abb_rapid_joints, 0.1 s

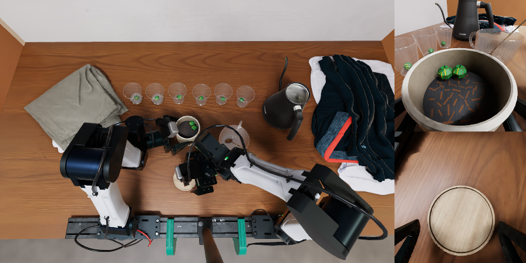R joints 47 97 44 -14 -32 -52, 159 53 31, -17 59 -79, 96 27 0, 95. L joints -5 118 27 64 63 23, 319 70 53, 33 -92 -21, -94 -34 1, 88. Camera 60 32 786, 33 -1 -94, 0 -100 0
T_ROB_R: MoveAbsJ [47.1,97.0,43.6,-14.0,-32.0,-51.7], vmax, fine, tool0;
T_ROB_R: g_MoveTo 95.1;
T_ROB_L: MoveAbsJ [-5.2,117.5,26.9,64.0,62.8,23.4], vmax, fine, tool0;
T_ROB_L: g_MoveTo 88.4;

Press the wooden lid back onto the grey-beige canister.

T_ROB_R: MoveAbsJ [49.3,98.6,45.2,-13.0,-30.3,-47.9], vmax, fine, tool0;
T_ROB_R: g_MoveTo 95.6;
T_ROB_L: g_MoveTo 78.3;
